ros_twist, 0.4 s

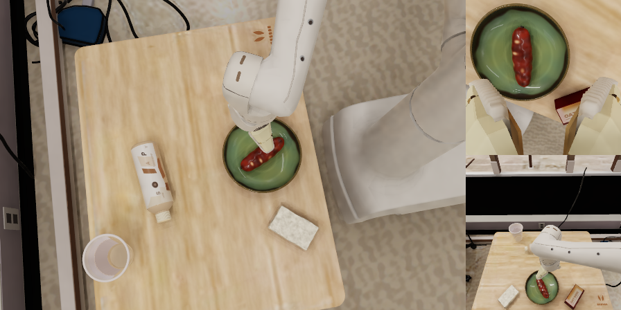R 416 -47 181, 0 0 -100, 44 -90 0, 110. Camera 503 197 1048, -4 -21 -98, -98 18 0

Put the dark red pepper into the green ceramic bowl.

finished: true
